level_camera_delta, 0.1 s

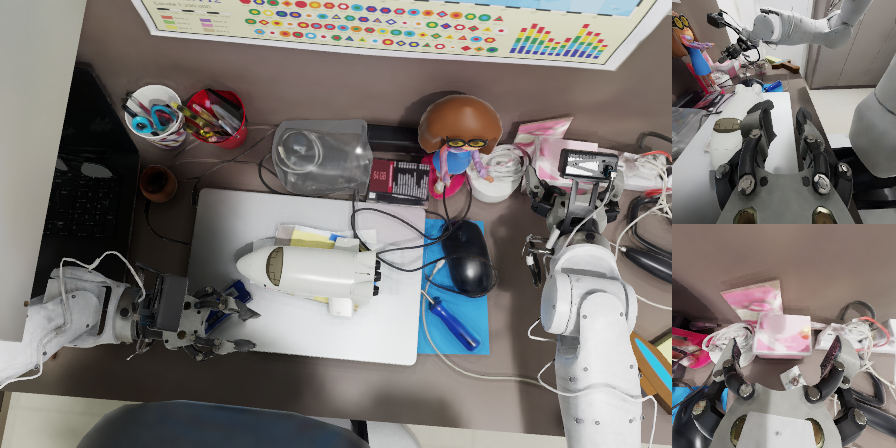R 351 929 308, 14 43 89, 99 -6 -13, 119. L -116 895 69, 99 0 -12, -12 0 -99, 29. Camera 1029, 0 97 24, 100 0 0

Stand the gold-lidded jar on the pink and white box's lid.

R506491471496504501501 L500500500500500500502
